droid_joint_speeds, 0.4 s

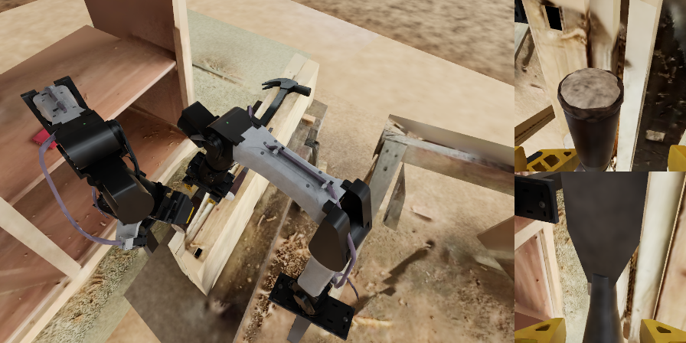R joints 76 87 93 -76 -12 75, 42 14 238, -13 36 -92, 4 -93 -37, 36. L joints -111 89 102 -93 -21 66, -44 28 267, 28 -28 -92, -4 95 -31, 70. Camera -253 -283 831, 55 28 -79, 46 -89 0

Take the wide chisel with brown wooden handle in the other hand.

[0.00, 0.00, 0.00, 0.00, 0.00, 0.00, 1.00, 0.05, -0.03, -0.17, 0.15, 0.02, 0.06, 0.25]
